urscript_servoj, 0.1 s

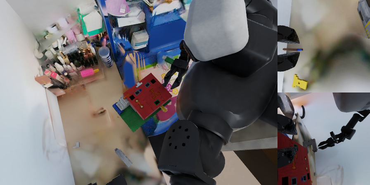R joints -23 -60 96 -87 -51 -55 43, 151 -76 140, 0 100 0, 97 0 -26, 28. L joints -46 108 -93 -119 -32 0 -37, 205 533 88, 11 14 -98, -84 54 -2, 19. Camera 111 304 1000, 17 -30 -94, -86 -51 0
servoj([-0.3950, -1.0489, 1.6819, -1.5130, -0.8947, -0.9603, 0.7460]) # right
rq_move(177) # right
servoj([-0.7980, 1.8921, -1.6258, -2.0770, -0.5574, 0.0021, -0.6497]) # left
rq_move(203) # left

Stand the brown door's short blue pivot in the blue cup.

rq_move(176) # right
servoj([-0.7652, 1.8541, -1.6516, -2.0574, -0.6569, 0.0935, -0.6275]) # left
